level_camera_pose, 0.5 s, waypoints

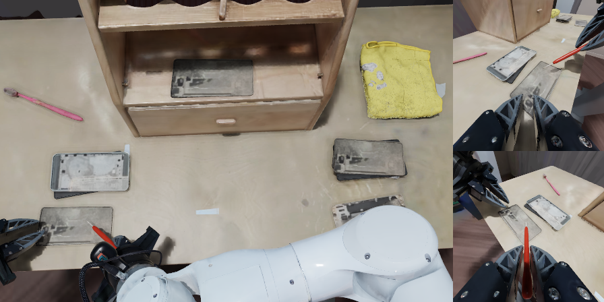R -201 764 46, -53 75 40, 60 0 80, 11. L -367 798 80, 60 67 44, 59 1 -80, 19. Camera 835, 1 96 30, 100 -2 0
R450691262447575540560500580011 L408700270560567544559501420019

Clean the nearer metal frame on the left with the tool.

R445689260450578537560500580000 L408700270559567544560500420019
